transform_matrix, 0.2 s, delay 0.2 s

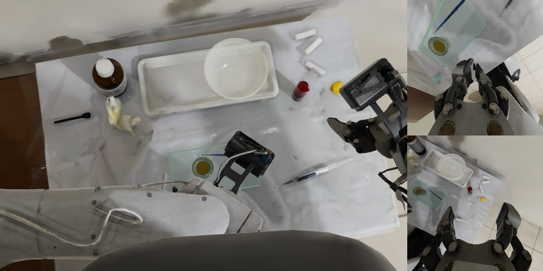R 410 -230 161, 64 38 -66, 58 -81 9, 99. L 258 -29 55, 13 -9 -99, -58 -81 0, 3. Camera 184 5 997, 21 -1 -98, -3 -100 0
right matrix: 0.503 0.575 0.645 0.410 0.442 -0.813 0.380 -0.230 0.743 0.093 -0.663 0.161; gripper: 0.099
left matrix: 0.804 -0.580 0.131 0.258 -0.573 -0.815 -0.090 -0.029 0.159 -0.002 -0.987 0.055; gripper: 0.003

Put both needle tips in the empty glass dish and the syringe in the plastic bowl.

right matrix: 0.310 0.864 0.397 0.363 0.726 -0.485 0.487 -0.228 0.614 0.137 -0.778 0.135; gripper: 0.076
left matrix: 0.795 -0.591 0.136 0.266 -0.583 -0.807 -0.097 0.010 0.168 -0.002 -0.986 0.077; gripper: 0.000
